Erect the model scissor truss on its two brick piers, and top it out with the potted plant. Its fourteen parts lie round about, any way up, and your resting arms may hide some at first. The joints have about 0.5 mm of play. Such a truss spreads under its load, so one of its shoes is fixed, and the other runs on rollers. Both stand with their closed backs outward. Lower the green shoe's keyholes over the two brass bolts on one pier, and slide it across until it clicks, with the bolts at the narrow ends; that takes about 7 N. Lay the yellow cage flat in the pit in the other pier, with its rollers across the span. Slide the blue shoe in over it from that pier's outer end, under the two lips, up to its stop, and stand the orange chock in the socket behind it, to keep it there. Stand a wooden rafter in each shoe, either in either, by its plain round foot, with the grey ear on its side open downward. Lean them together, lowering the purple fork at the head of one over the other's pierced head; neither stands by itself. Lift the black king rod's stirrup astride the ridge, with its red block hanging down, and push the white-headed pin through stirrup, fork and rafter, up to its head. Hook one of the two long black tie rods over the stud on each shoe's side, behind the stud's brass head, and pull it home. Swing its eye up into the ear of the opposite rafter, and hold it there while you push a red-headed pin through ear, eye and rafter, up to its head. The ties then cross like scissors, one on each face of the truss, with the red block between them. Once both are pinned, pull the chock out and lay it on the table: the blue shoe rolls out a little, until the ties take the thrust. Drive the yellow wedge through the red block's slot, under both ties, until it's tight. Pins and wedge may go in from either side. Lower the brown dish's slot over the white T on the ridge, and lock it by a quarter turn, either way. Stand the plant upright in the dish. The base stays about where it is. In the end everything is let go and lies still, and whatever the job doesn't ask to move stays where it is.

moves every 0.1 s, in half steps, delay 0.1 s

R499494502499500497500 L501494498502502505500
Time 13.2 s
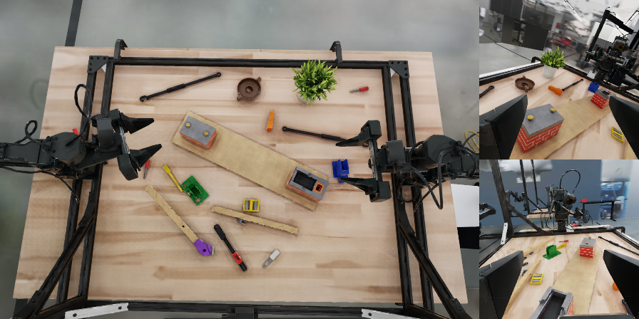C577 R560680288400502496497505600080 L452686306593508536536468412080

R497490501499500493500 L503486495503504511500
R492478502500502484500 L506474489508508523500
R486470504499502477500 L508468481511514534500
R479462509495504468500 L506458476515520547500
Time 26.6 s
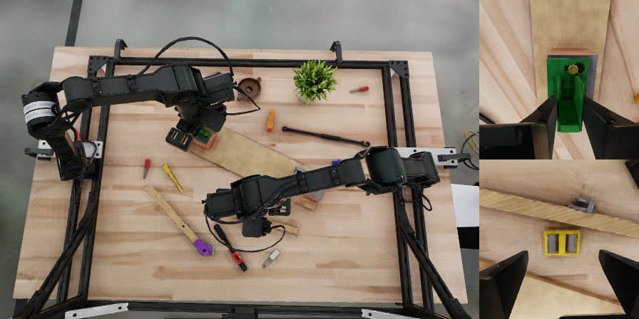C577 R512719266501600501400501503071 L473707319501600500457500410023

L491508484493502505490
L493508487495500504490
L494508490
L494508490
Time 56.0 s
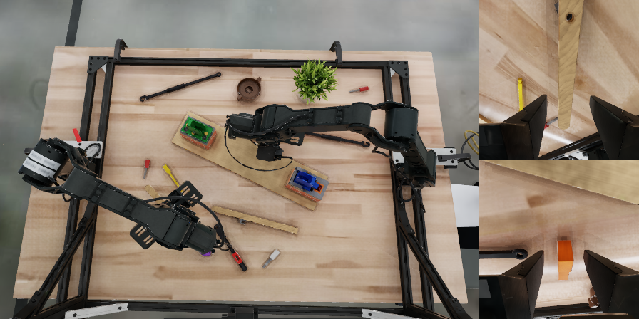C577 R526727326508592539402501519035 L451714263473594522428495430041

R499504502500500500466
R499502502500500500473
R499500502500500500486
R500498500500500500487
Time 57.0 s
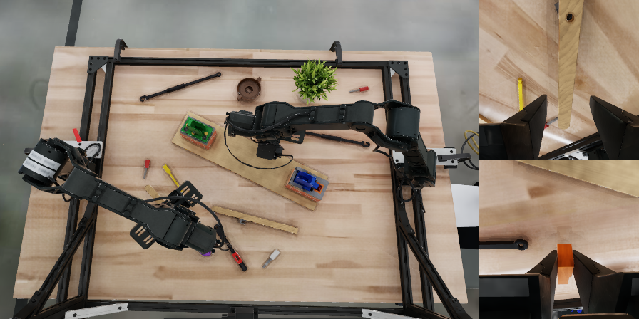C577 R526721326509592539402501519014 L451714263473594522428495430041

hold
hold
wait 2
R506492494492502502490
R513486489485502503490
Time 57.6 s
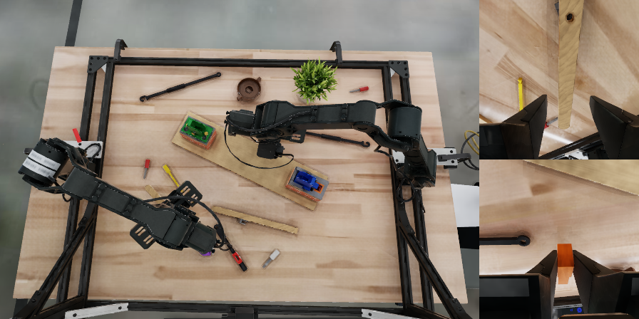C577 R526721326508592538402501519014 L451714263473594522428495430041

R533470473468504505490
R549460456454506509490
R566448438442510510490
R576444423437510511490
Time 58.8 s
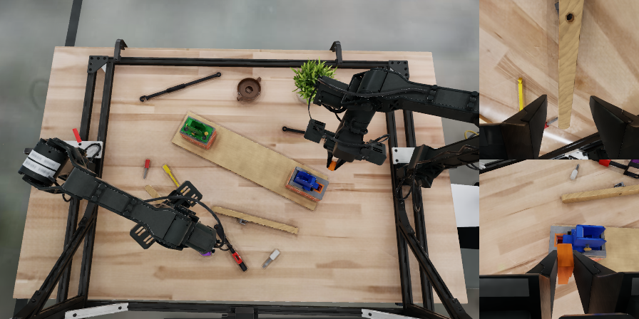C577 R561693283477571434407504537014 L451714263473594522428495430041

R476518457462508523490
R475518470472506514490
R484512484485504507490
R492508489489502503490
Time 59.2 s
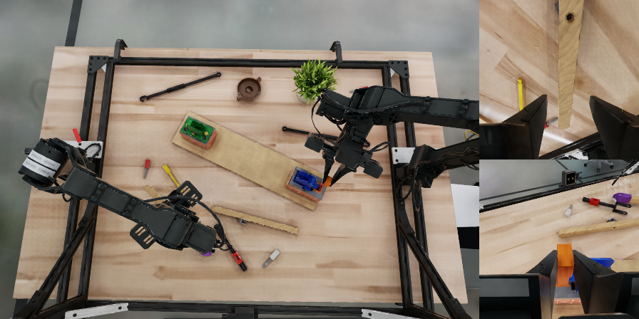C577 R557697276465552422409500541014 L451714263473594522428495430041

R496504495
hold
hold
hold
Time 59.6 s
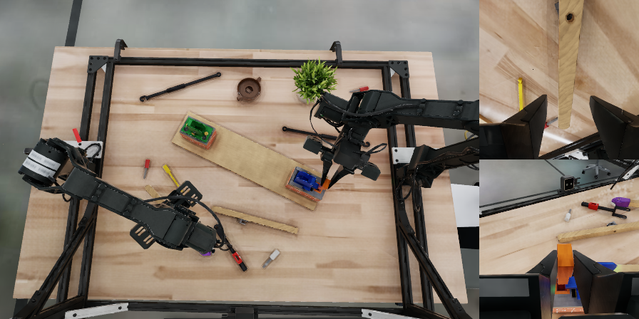C577 R556697275464551422409500541014 L451714263473594522428495430041

hold
R502508501
R502514501500502500490
R500520500
R500518500
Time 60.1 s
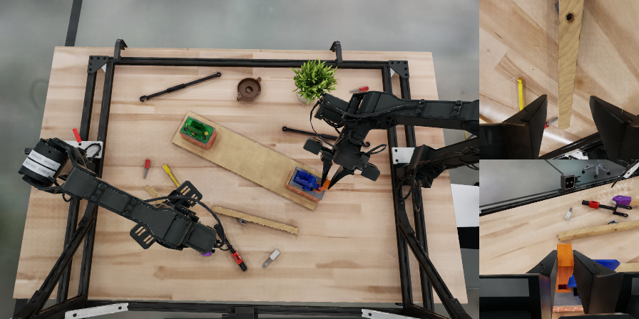C577 R557700275464551422409500542014 L451714263473594522428495430041

R500512500
R500512500
R500510500
R500510500
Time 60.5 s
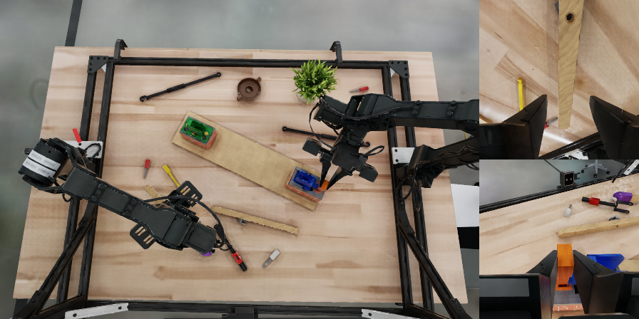C577 R557702275464551422409501542014 L451714263473594522428495430041

R500508500
R500508500
R500510500
R500508500
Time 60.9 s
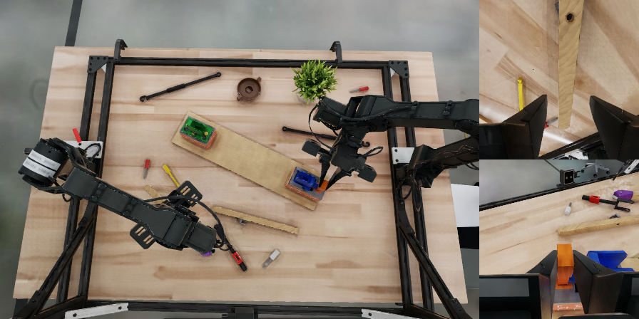C577 R557704275463551422409500543014 L451714263473594522428495430041

R500506500
hold
hold
hold
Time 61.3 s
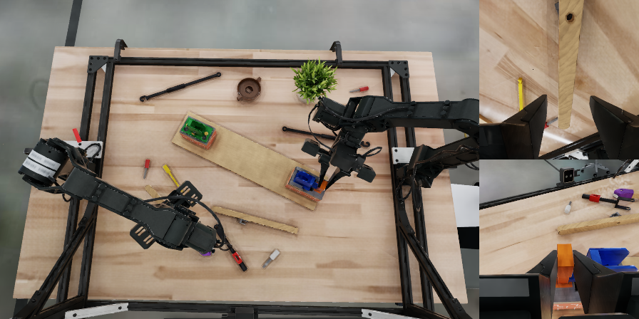C577 R557704275464551422410501543014 L451714263473594522428495430041

hold
R500508500
R500518500
R500518500
R500512500
R500506500500500500514
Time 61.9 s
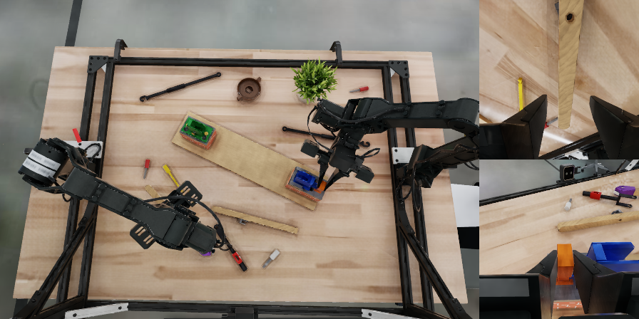C577 R557707275463551422410500543014 L451714263473594522428495430041

R500502500500500500511
R503498504500500500509
R503496506
R507490517
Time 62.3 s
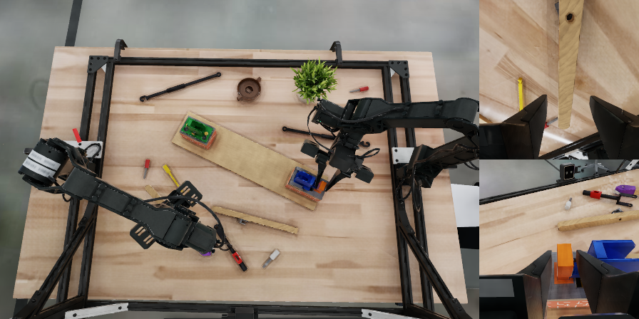C577 R557707276464551422409500542024 L451714263473594522428495430041

R511484526
R513480530
R516482529
R516482513504500493500
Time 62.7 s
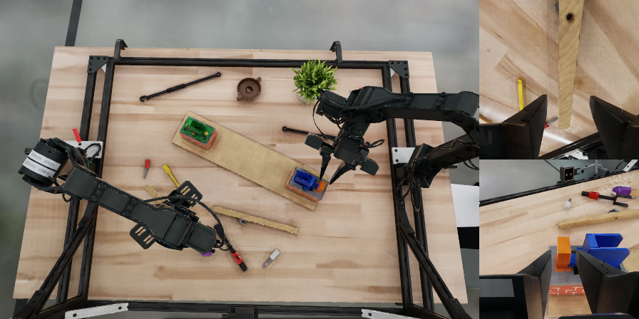C577 R560703281464550422409500542024 L451714263473594522428495430041

R518480496505500487500
R533462473513502473500
R543446462522502464500
R536440451531512455500
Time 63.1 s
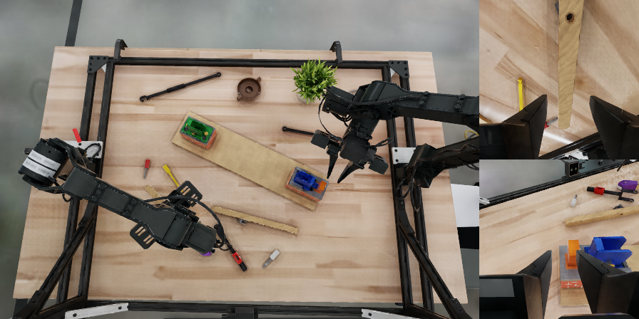C577 R565696277472562427410511543024 L451714263473594522428495430041

R522442451538520455500
R485456457540540460518
R451470469539556466518
R419494474535572474511
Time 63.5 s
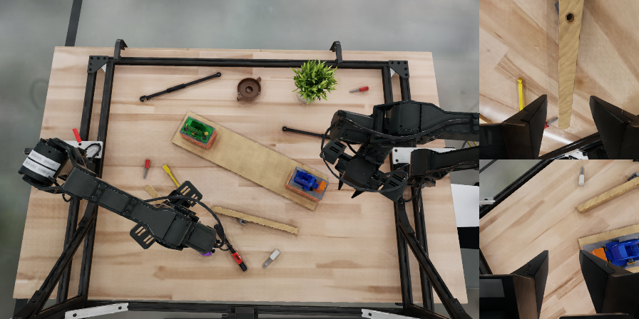C577 R564688269480586453429520568041 L451714263473594522428495430041

R393510478533584481500
R380536478526586494500
R376550476523580504500
R384568471517568511500
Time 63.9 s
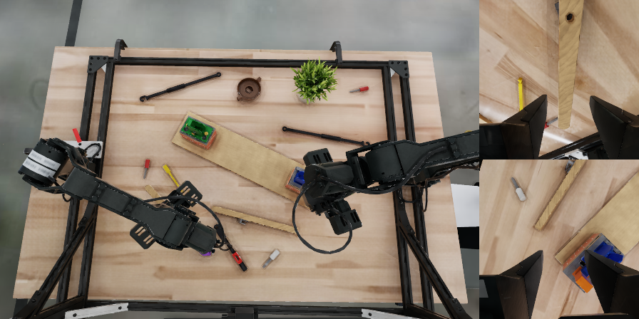C577 R541694265469594487478506597042 L451714263473594522428495430041

R390576463511562517500
R411584467507548517500
R425580466501538519500
R446568473500528516500
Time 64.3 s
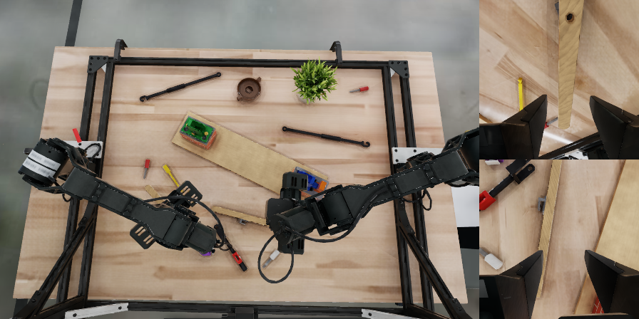C577 R523711258457590507512498599042 L451714263473594522428495430041

R461556476498522512500
R478538486498512508500
R486524492499506506500
R493510496
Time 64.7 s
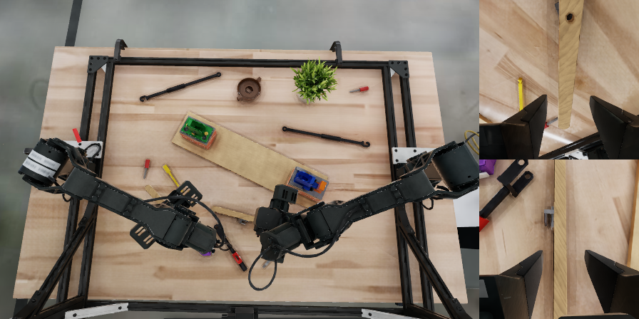C577 R518720255452587511522500598042 L451714263473594522428495430041

R498504499
hold
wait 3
R493510501 L499512502
R487518500 L494524506
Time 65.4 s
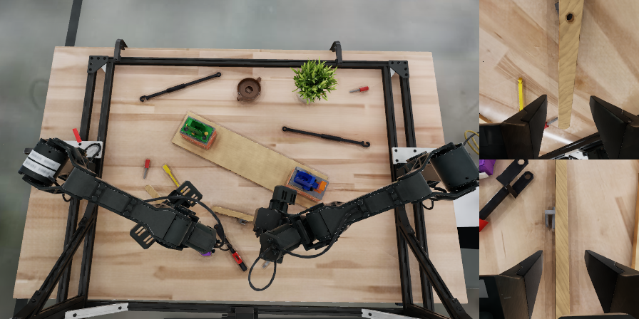C577 R518721255452587511522500597042 L451715263472594522428495430041

R485524503 L492528507501500498500
R485520503 L493524505
R490514501 L495516504
R491512500 L496514503
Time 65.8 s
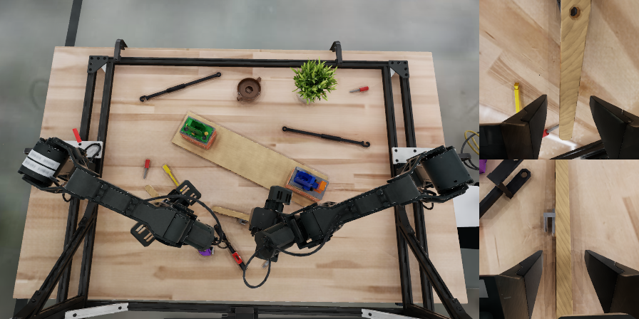C577 R515725255452587511523500597042 L450720264474594522428496430041

R491514500 L496516503
R490516501 L495518504
R493510501 L496514503
R495506502500502500487 L496510503500502500486
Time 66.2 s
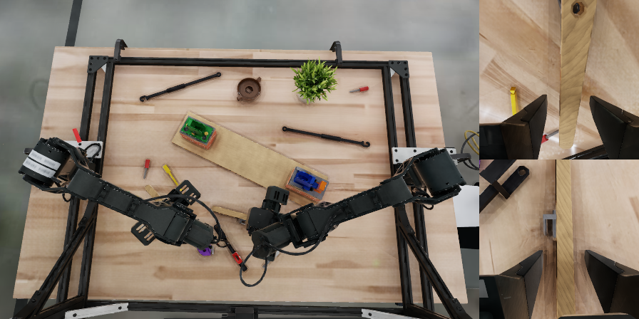C577 R514727256452587511523500597042 L450723265474594522428496430041

R496506500500502500487 L497508501500502500486
R497504501500500500463 L497506501500500500464
R499502502500500500470 L498502499500500500471
R500500500500500500483 L500500500500500500483
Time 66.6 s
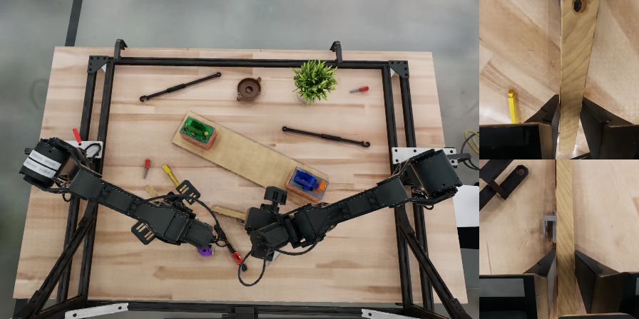C577 R513728256452587511523500597016 L449724265474594522428496431018

R500500500500500500485 L500500500502500501483
R500496500500500500485 L500496500502500501483
R500492500500500500485 L498494499
R500482500 L497484501
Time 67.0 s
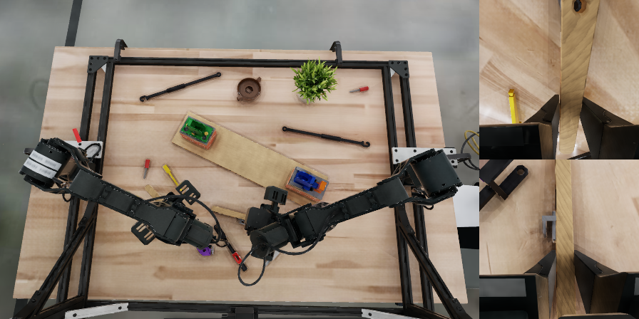C577 R513728256452587512523500597016 L449723265474594523428496431018

R500472500 L500474500
R500468500 L502468501
R500474500 L502474501
R500488500 L500486500
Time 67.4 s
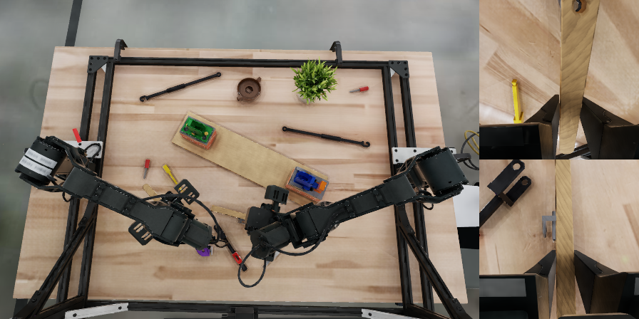C577 R513723256452587512523500597016 L449718265474594523428496431018

R500494500 L501496498
hold
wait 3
R497486501500500504490 L499494493503496495490
R498474504500500509490 L499490486506494489490
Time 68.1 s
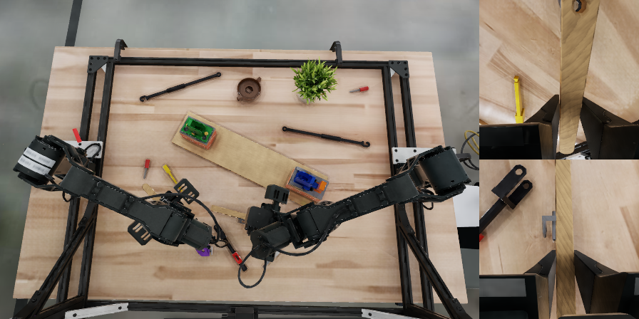C577 R513721256451587511523500597016 L449717265474594523428497430018

R503444506501500519490 L504472484512486474490
R508418507504498527490 L508456489514478462490
R518392510505500537490 L518434510514470449490
R526378514507500542490 L524420527513464443490
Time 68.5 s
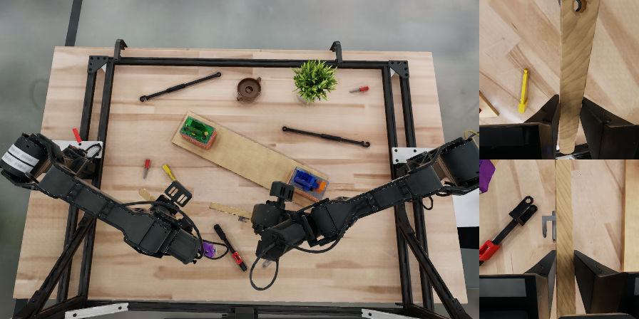C577 R514706257437576512522503598016 L451709263494595529440520423018

R528378536509506546490 L529412552511462442490
R525384555513510548490 L526412569510460444490
R523408588518518546490 L521416587514458446490
R522430606520522543490 L517420594518456446490
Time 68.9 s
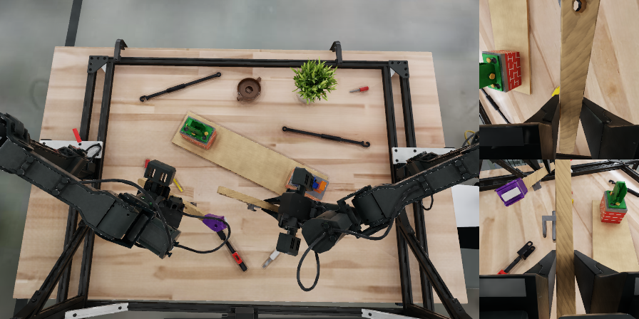C577 R518683267416550522526502596016 L456692275522589540476544414018

R526462607517522532490 L514430599521456450490
R528482599512520525490 L513434601524454452490
R527500576509514516490 L520448597529456455490
R526504562507510513490 L527456592534456455490
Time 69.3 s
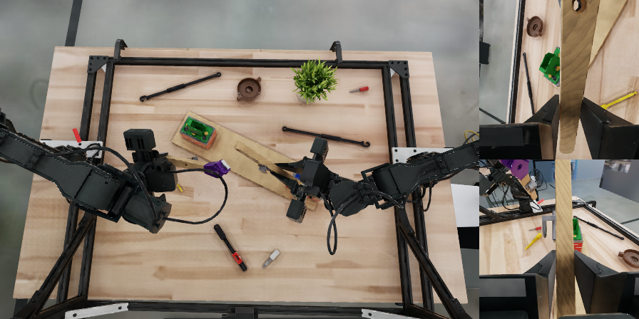C577 R523677287412531537539500592016 L460679295534570562519560422018

R518506537503506506490 L547480580537460457490
R512504525503504504490 L563496573540462456490
R505502507 L573520558536468458490
R503502504 L577534547533474461490
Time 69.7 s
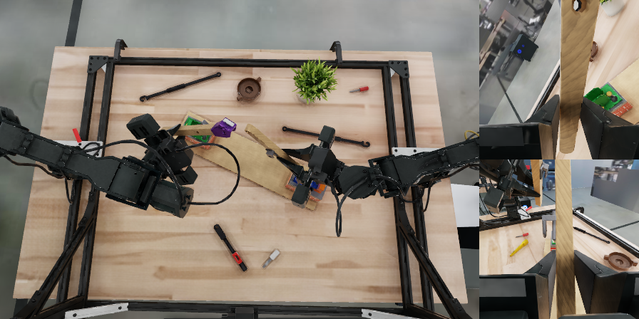C577 R526678292413527541542499591016 L472678310532540586555566449018

L560538535524480468490
L545532527516486475490
L525520516510492482490
L515512510506494489490
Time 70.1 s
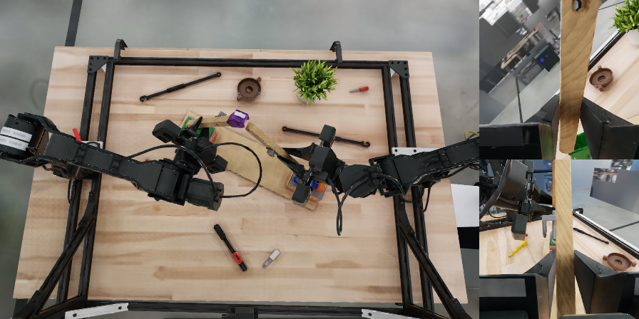C577 R526678292413527541542499591016 L483684315529523593572559463018

L506506506
hold
hold
hold
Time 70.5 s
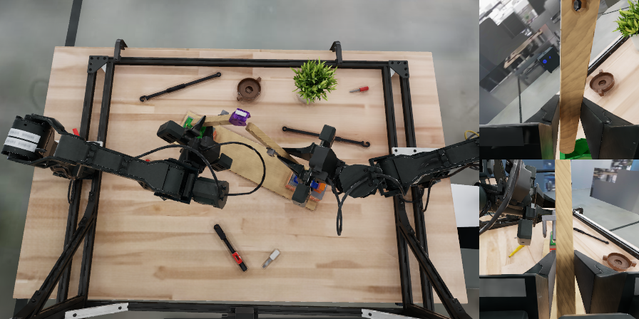C577 R526678292413527540542499591016 L483685316528521594573559465018

hold
R499510497 L501508498
R499516497501502503490 L501516498
R499516497 L498514499500502500490
R500514500 L498514499
R500514500 L500516500
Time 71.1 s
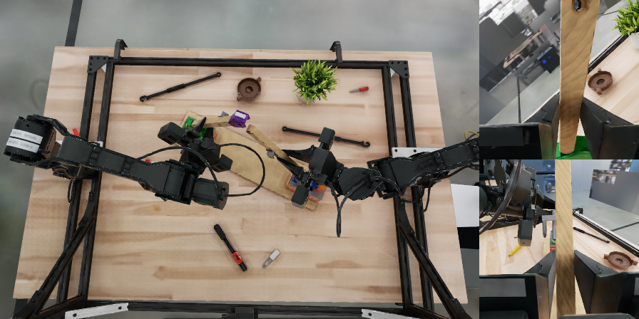C577 R526680292412525541542499591016 L483688316529521593573559464018

R500516500 L500516500
R500516500 L500516500
R500512500 L498512499
R500512500 L498512499
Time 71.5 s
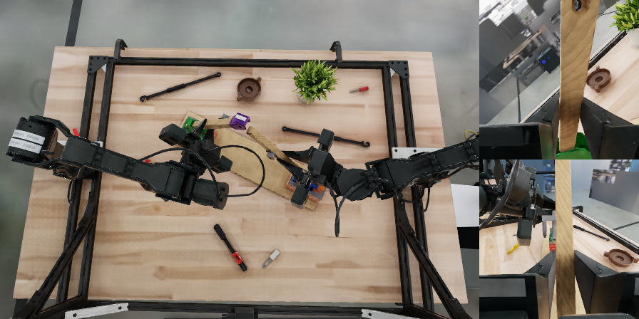C577 R526683292413525541542499591016 L483691316529521593573559465018

R500508500 L499508502
R498508499 L500508500
R498508499 L500508500
R500510500 L498510499
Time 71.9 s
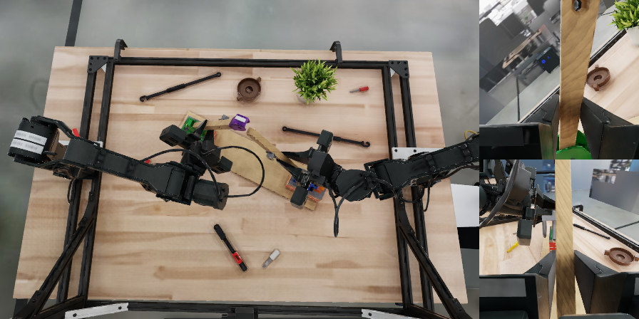C577 R526685292413525541542499591016 L483692316529521593573559464018

R500510500 L497510501
R500510500 L498512499
R500510500 L500510500
R500512500 L500510500
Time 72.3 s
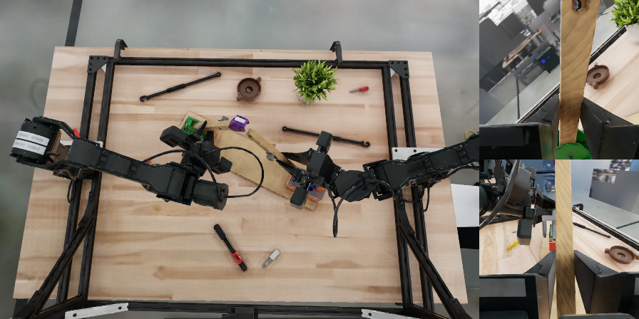C577 R526687292413525541542499591016 L483694316529521593573558464018

R500506500 L497506501
R501506498 L497506501
R501510498 L497510501
R500510500 L499510502
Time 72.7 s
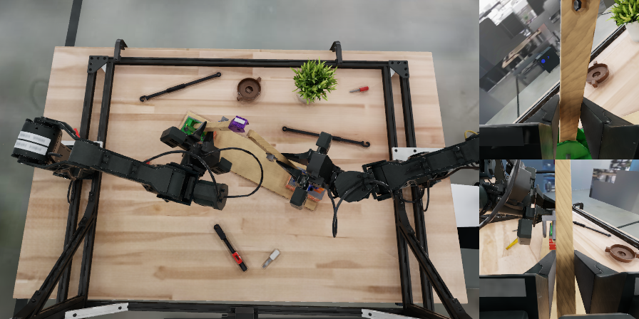C577 R527688292413525541542499591016 L483695316529521593573558464018

R500506500 L500506500
hold
hold
hold
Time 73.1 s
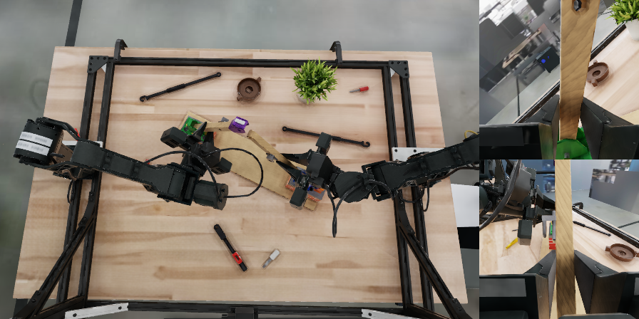C577 R527689292413525541543499591016 L483696316529521594573559465018

hold
L501502498503500506490
R500502500498500499490 L504504497506500510490
L504506497507500513490
L506506497507500513490
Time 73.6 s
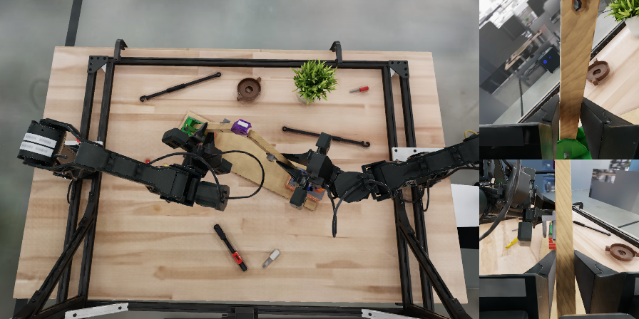C577 R527689292413526542543499590016 L483697315528519594570563466018

L505506498505500512490
L504506497505500512490
L504506497504500509490
L504504497502500508490
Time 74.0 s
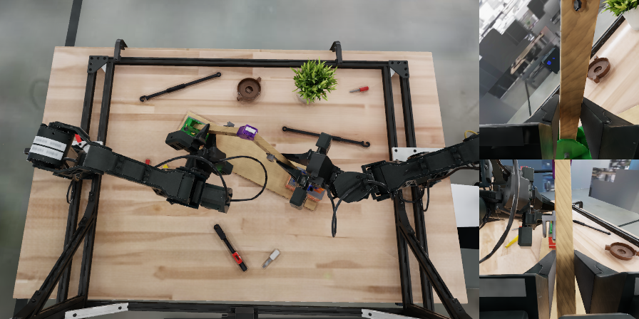C577 R527689292413526542543499590016 L484698315526518595565570469018

hold
hold
hold
hold
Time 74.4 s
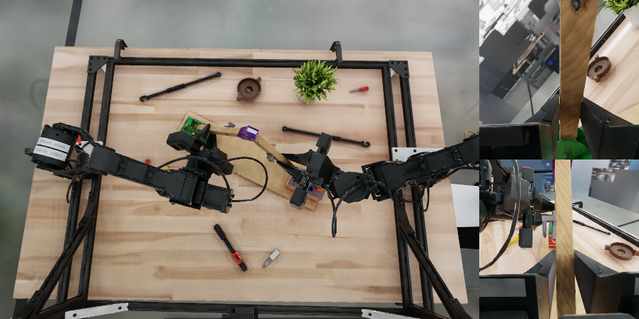C577 R527689292413526542543499590016 L484698315526518595564570469018

R500500500500500500514 L501502498502500501514
R500500500500500500511 L501502498502500501511
R504498497500498500509 L498502495499500502509
R506498497 L497498494
R518496492 L494496481
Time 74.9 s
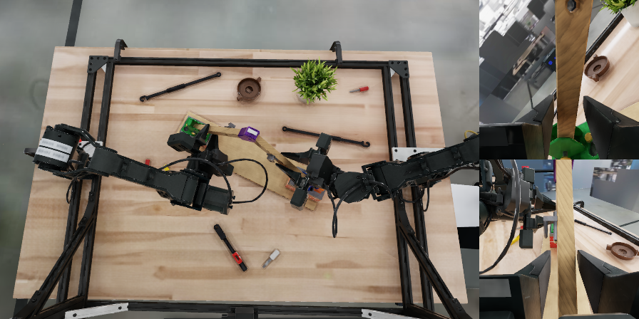C577 R527689291412526540542499591026 L484698314525519595563572469028

R530492487 L492494468
R535492485 L489492462
R535492485498502499500 L486494463
R522492485500496496500 L492498473496498495500
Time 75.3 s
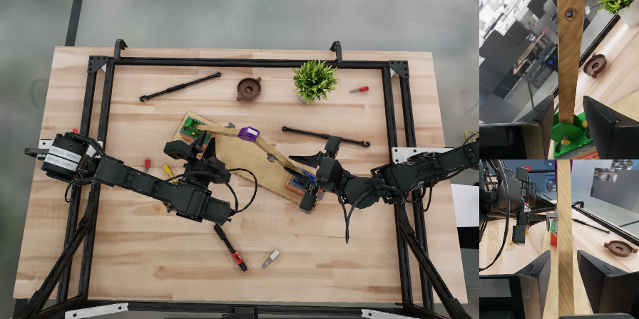C577 R533687288412526540542499591026 L482697308525518595563571469028

R510492485500490491500 L497504485489496492500
R514490474504474480500 L502512480473490478500
R526486462506462472500 L500520470460484465500
R554486452507452463500 L502522455448476453500
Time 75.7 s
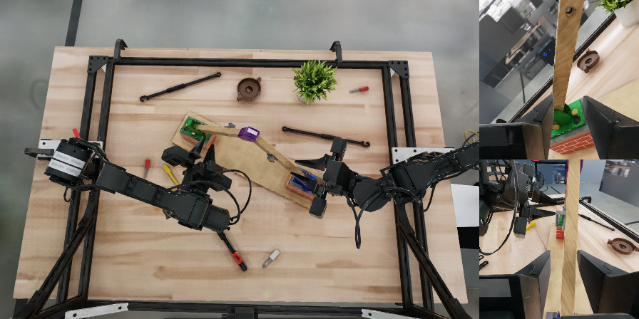C577 R537686283411537527526493596026 L482699303522531593575556463028

R575486450504446459500 L504526447441470450500
R605490455502444458500 L509524437436466447511
R621492461500444459500 L514524432435466448511
R623496471499452465500 L519520424435464453507
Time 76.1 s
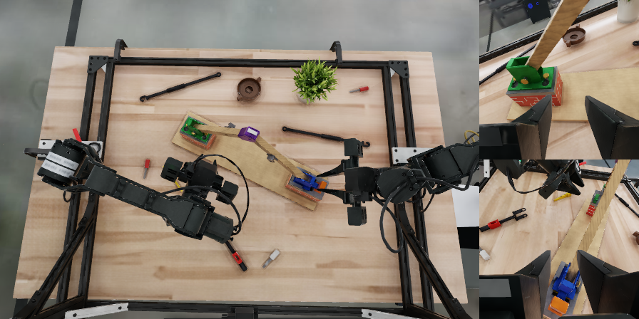C577 R555683274421562496487491599026 L484704291519560578595510469038

R614498478496460470500 L520518417433464456500
R593502485496472477500 L524514410430464462500
R576502491496480482500 L527512405428464465500
R549502495497486489500 L528508394424464472500
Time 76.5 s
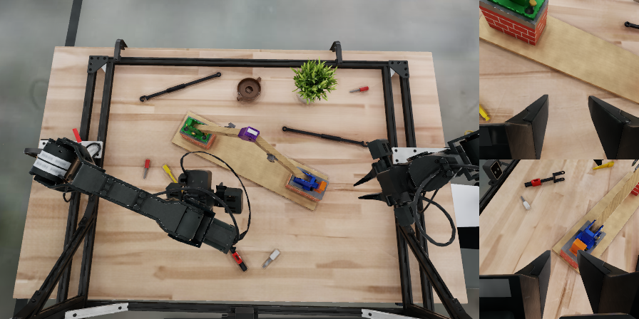C577 R575683270436574478465498594026 L488707274523585548597475498039

R530500498498492495500 L528508390421464477500
R513500498 L528516386420466488500
L529522384419468494500
L526530394427474501500
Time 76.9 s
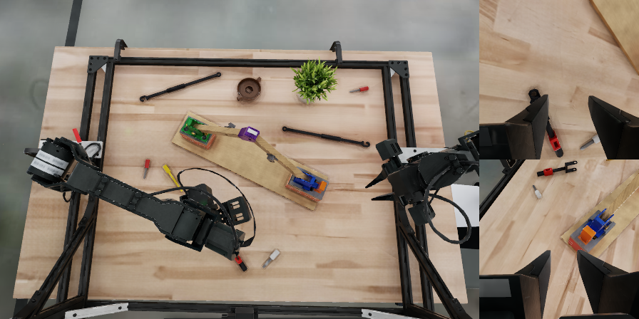C577 R579683270439575474461500592026 L494710251527596503589474537039

L526536407435478506500
L520536429450482509500
L516532445457488508500
L509522466472492505500
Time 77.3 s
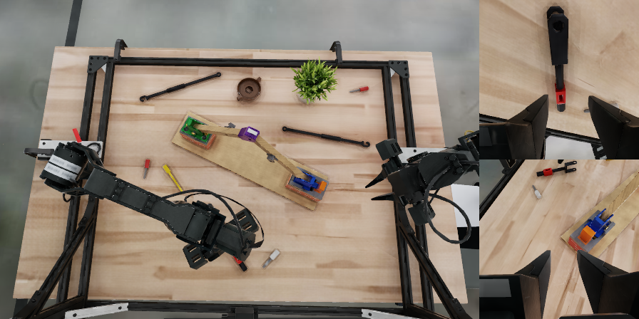C577 R579683270439575474461500592026 L499717236525592470583495555039

L507516479485494503500
L502506492495496502500
L500504500
L497504501
